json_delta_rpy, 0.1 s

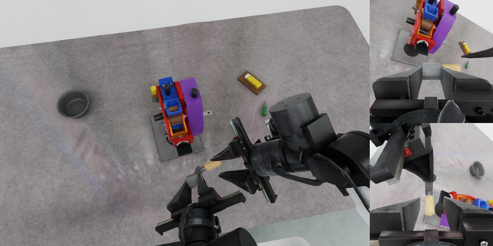R 254 -85 272, 14 68 -72, 83 31 46, 35. L 237 -32 255, 81 -12 -57, 17 -89 42, 25. Camera 162 1 748, 38 -6 -92, -16 -99 0

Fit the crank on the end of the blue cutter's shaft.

{"right": {"position": {"x": 0.2, "y": 1.2, "z": -1.3}, "grip": 0.39}, "left": {"position": {"x": 0.3, "y": 0.1, "z": 0.9}, "rotation": {"roll": 1.0, "pitch": 0.0, "yaw": -0.3}, "grip": 0.00}}
